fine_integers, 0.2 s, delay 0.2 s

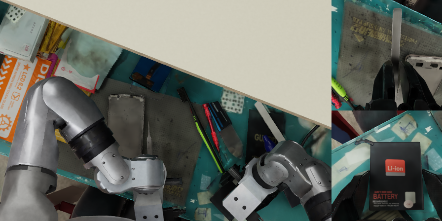R 144 -144 32, -45 20 -87, 43 90 -2, 60. L 128 22 51, 0 0 -100, -38 93 0, 8. Camera 132 -7 891, 14 5 -99, 34 -94 0
14387,-14401,3239,-5910,-25686,-1263,5996,12763,2185,5115,6013,-30806,-21,803

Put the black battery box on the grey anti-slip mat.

14788,-14110,4608,-5888,-25760,-1516,4578,12741,2178,5111,6028,-30790,-9,0
